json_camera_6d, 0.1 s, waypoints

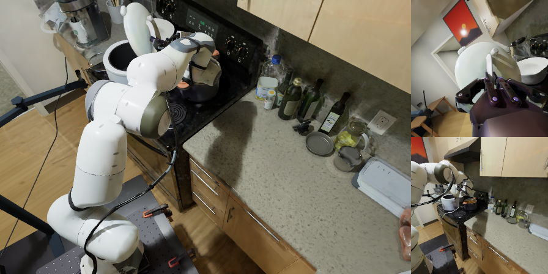R -221 -420 1127, -77 -56 30, 50 -24 84, 17. Camera 1528, 0 -57 -82
{"arm": {"position": [-0.221, -0.420, 1.127], "rotation": [0.395, -0.795, -0.461, 0.495, -0.239, 0.835], "gripper": 0.017}}

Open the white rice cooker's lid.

{"arm": {"position": [-0.180, -0.419, 1.131], "rotation": [0.614, -0.677, -0.405, 0.340, -0.236, 0.910], "gripper": 0.000}}
